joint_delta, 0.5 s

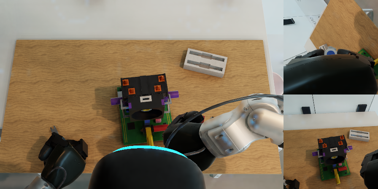R joints -82 -69 65 -36 -28 -56 33, 199 -96 207, 52 -40 -76, -55 52 -65, 22, tips -30 70 134, -29 99 126, -56 40 57. L joints -9 61 -96 2 93 71 16, 198 216 22, 66 44 -61, 56 -83 0, 16, tips 0 71 130, 4 94 133, 43 42 57. Camera 0 0 859, 38 4 -92, 9 -100 -1

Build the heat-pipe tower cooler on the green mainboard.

R529810665494359775793478t500500500i500500500m500500500 L500500500500501500498484i500500500
